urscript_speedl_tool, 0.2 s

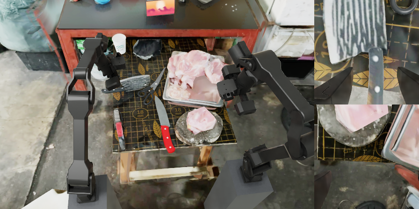R 275 727 575, -9 97 23, -22 -24 94, 85. L -184 862 782, 33 94 11, 24 3 -97, 42. Camera 941, 0 80 60, 100 0 0

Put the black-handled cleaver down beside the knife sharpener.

speedl(in_tool([0.000, 0.000, 0.000, 0.00, 0.00, 0.00]), a=5) # right
rq_move(3) # right
speedl(in_tool([-0.004, 0.002, 0.025, -0.03, 0.00, -0.05]), a=5) # left
rq_move(129) # left
